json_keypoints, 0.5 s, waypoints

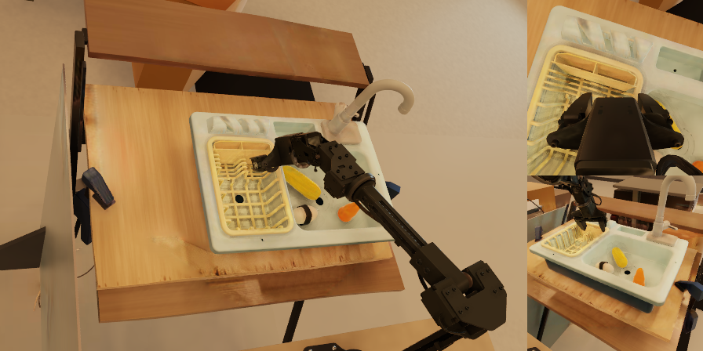R 376 99 87, 43 9 -90, 30 -95 5, 55. Camera -12 501 780, 41 -44 -80, -18 -90 40
{"arm": {"points": [324.6, 88.9, 194.7, 364.7, 135.0, 84.9, 387.5, 63.7, 88.8]}}

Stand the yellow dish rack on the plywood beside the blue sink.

{"arm": {"points": [290.1, 129.4, 144.2, 371.5, 171.2, 57.7, 374.5, 95.3, 57.3]}}
